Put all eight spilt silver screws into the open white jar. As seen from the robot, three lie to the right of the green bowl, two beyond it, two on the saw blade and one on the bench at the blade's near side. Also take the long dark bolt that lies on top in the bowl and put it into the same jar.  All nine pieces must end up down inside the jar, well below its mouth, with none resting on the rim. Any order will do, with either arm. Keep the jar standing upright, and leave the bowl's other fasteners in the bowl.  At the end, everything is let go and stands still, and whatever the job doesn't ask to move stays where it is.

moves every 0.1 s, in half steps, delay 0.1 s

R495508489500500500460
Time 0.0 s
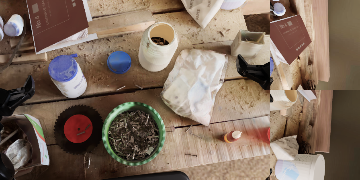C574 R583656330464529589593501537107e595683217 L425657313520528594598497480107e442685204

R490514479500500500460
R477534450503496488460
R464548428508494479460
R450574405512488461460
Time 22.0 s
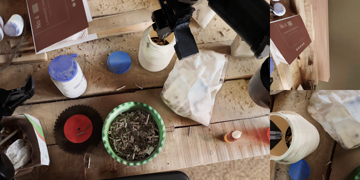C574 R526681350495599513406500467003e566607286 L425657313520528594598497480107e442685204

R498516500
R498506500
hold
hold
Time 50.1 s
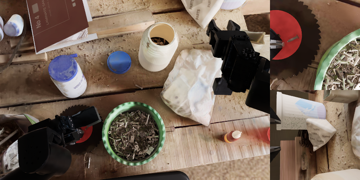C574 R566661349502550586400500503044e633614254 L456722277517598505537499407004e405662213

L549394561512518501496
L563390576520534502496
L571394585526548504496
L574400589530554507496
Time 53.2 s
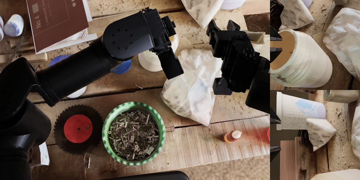C574 R566661349502550586400500503044e633614254 L526678352520585549411537473014e448628271

L500504498
L500504498
L500504498
hold
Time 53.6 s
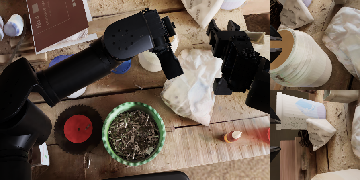C574 R566661349502550586400500503044e633614254 L526678352520585549411537473015e448628271

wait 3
L498486496
L497472492
L483450470
L470434451502502502500
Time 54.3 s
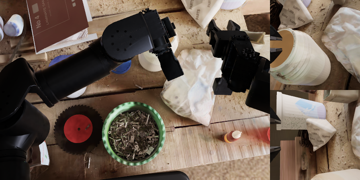C574 R566661349502550586400500503044e633614254 L525676350520585549411536473015e445628270

L453450419504510504510
L441470396506514505510
L430504385503514506507
L432522383503516508500
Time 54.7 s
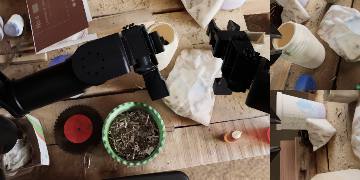C574 R566661349502550586400500503044e633614254 L515668333520585550408534479024e429628265

L432538385497518514500
L430546385490520517500
L432550387484520517500
L432552387480518518500
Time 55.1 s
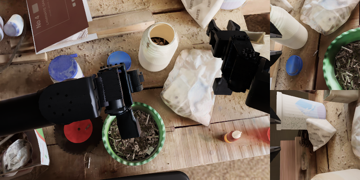C574 R566661349502550586400500503044e633614254 L501675310518588544403524491024e412630254

L432556389476518518500
L434558391474518518500e459512448
L433560393474514518500e463516448
L438562392473512514500
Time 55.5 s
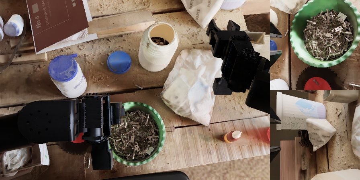C574 R566661349502550586400500503044e633614254 L487687288511596527401511501024e402630244

L435566394473506514500
L435570396473502512500
L439578396475500510500
L439582400479500510500
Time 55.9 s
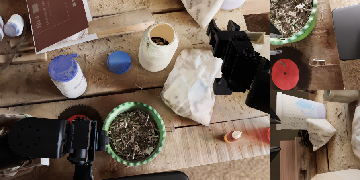C574 R566661349502550586400500503044e633614254 L475700267503600509400503504024e395632233

L452584415485500507500
L462584430492500501500
L478566456
L488546475
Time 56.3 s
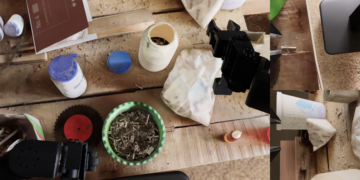C574 R566661349502550586400500503044e633614254 L466716253500600502400500504024e392634223

L497522494
L498508496
hold
hold
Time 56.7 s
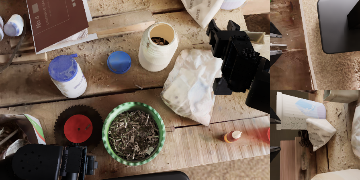C574 R566661349502550586400500503044e633614254 L465720251500600501400500504024e392636222

L500514502
L498528504
L498530502
L498524500
L500516500
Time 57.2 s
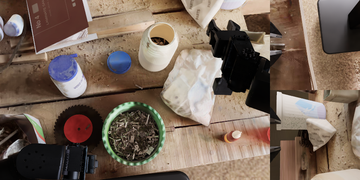C574 R566661349502550586400500503044e633614254 L465725251500600501400500504024e392637223

L500510500
L500506500498500502475
L500504498498500502475
L500498500500500500485
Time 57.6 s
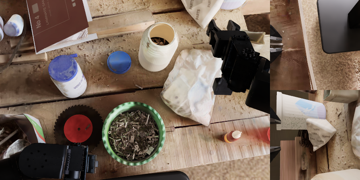C574 R566661349502550586400500503044e633614254 L465726251499600501400499503009e393638223

L500498502
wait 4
L500482504
L502466504
L516434528
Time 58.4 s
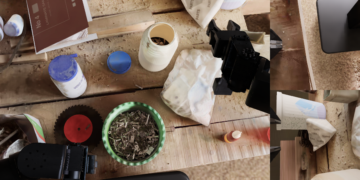C574 R566661349502550586400500503044e633614254 L465724251499600500400499503003e393637224

L528410545
L545398578507492495498
L555400595511482491498
L562408608513476489498
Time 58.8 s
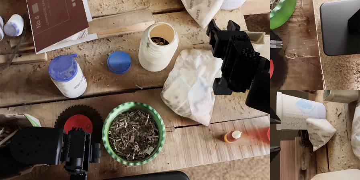C574 R566661349502550586400500503044e633614254 L471707260501600500400501498003e394634230

L566416611513472487498
L570422613512468483498
L570426613512466483498
L570430615510466481498e553512559
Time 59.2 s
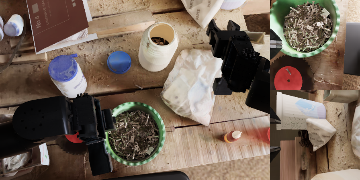C574 R566661349502550586400500503044e633614254 L484691282510599509403511477003e401633242

L574432615510466479498e557512557
L574438615508466479498
L576442613506466478498
L576444617506468480498
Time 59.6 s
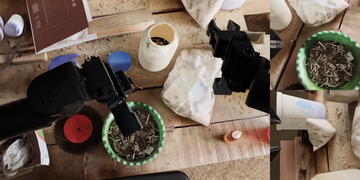C574 R566661349502550586400500503044e633614254 L499678305520596518415526455003e413634253

L576448617504472480498
L577458620504476482498
L577470624503478484498
L572498615501486490498
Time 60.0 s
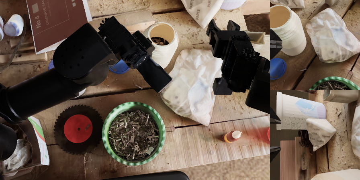C574 R566661349502550586400500503044e633614254 L514669329528593525429538440003e430633264

L567520607500494496498
L547542579
L531552553
L512546527
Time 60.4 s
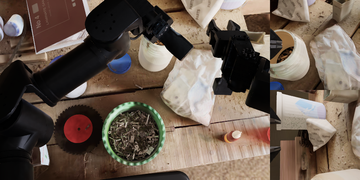C574 R566661349502550586400500503044e633614254 L526674348530591527433541438003e449630271

L505534511
L502520502
L502512498
L502504498
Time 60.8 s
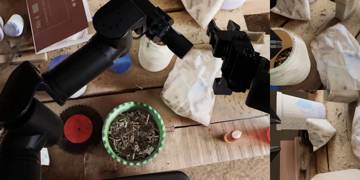C574 R566661349502550586400500503044e633614254 L527679351530592527433540437003e454631271

hold
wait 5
L500500500500500500514
L500502500500500500514
L496484498500500500512
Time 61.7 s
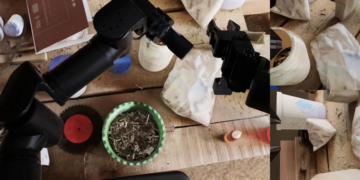C574 R566661349502550586400500503044e633614254 L527680351530592527433540437009e453631271

L493466493
L472442475500504502500
L454430460502510504500
L426454433505526511509
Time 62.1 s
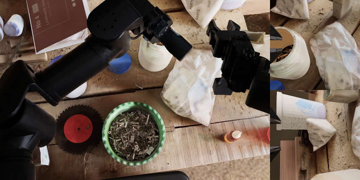C574 R566661349502550586400500503044e633614254 L524673346529592525431538439016e447629270

L408484411506542519509e382484469
L397522400504554526507e389486462
L397540400505562529500
L402552405503568528500
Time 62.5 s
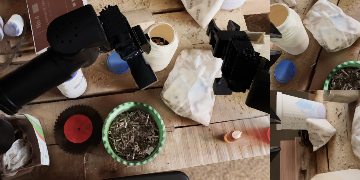C574 R566661349502550586400500503044e633614254 L506673328523595520410529467025e427627265

L406558411501570528500
L408562413498570526500
L408564413496570526500
L409570415496568522500
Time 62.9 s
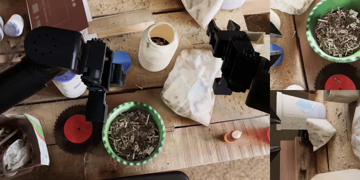C574 R566661349502550586400500503044e633614254 L487685308512599510402510519025e416626258

L414574414494568520500
L416584412490560517500
L422590412489552513500
L436594428491532507500
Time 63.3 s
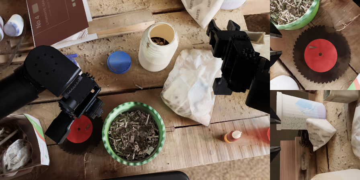C574 R566661349502550586400500503044e633614254 L469701291501600503421499562025e411630253

L451594439496514502500
L474572459
L490550477
L499522494e496492500
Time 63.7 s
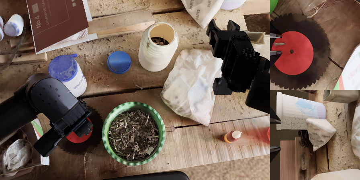C574 R566661349502550586400500503044e633614254 L460718281499600501429499570025e407640245

L500506496e495482506
L495496506
L497498506
L500498504
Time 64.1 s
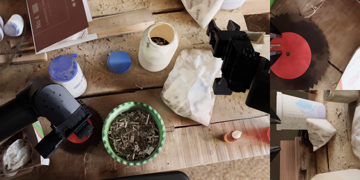C574 R566661349502550586400500503044e633614254 L460720280500600500429500570025e407639245

L500498504
L500498504
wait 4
L500512502
L502524504
L502528498
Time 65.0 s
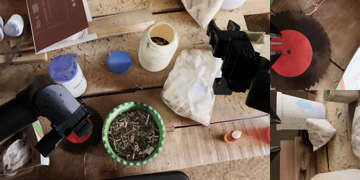C574 R566661349502550586400500503044e633614254 L460721282499600501428499570025e407639245

L502526496e501488508
L502518496e499480510
L494510499
L496504500500500502474
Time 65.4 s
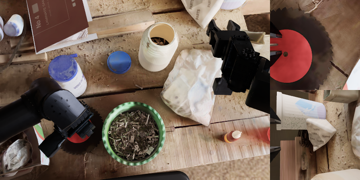C574 R566661349502550586400500503044e633614254 L461725281500600501428499570025e407639246

L498504498500500500474
L500502500500500500485e497486506
Le499486506
hold
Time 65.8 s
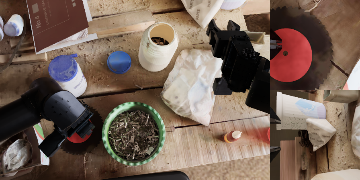C574 R566661349502550586400500503044e633614254 L461726282500600501428499569004e407637247

L498502496
L498502496
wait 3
L500486500
L502472500
L516436522
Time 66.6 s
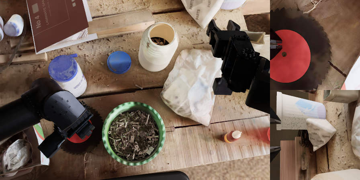C574 R566661349502550586400500503044e633614254 L461725281499600500428500570004e407636247

L529410539504500498496
L550396569519502494496e513436535
L565396582527500490496e513436533
L574402587534492485496
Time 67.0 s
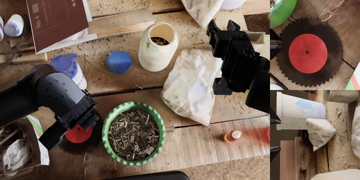C574 R566661349502550586400500503044e633614254 L468708289502600506428498569004e409628252

L580410592536482481496
L584418590534470477496
L588422592533464471496
L588428590527458468496
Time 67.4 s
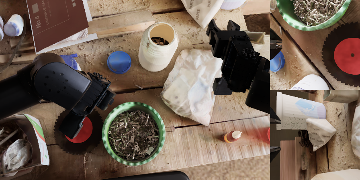C574 R566661349502550586400500503044e633614254 L484691307513594531417493555004e412624256

L590434589521456466496
L592438589511456467496
L590440589501458470496
L592444593496464476496
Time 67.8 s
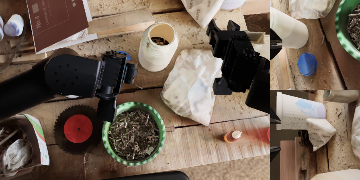C574 R566661349502550586400500503044e633614254 L502678326520586548404508525004e420626261

L592448595494468479496
L584466588497478488496
L577484583499488494496
L555518559
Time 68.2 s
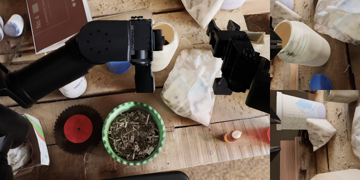C574 R566661349502550586400500503044e633614254 L520672343521585548402521506004e439625269

L533538539
L512542517
L506532505
L502514502
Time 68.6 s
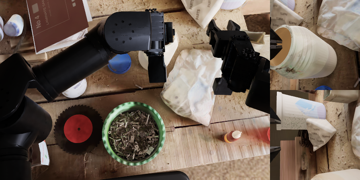C574 R566661349502550586400500503044e633614254 L526678350520585549402521505004e450625272

L502504500
L502498502
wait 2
L504498500
hold
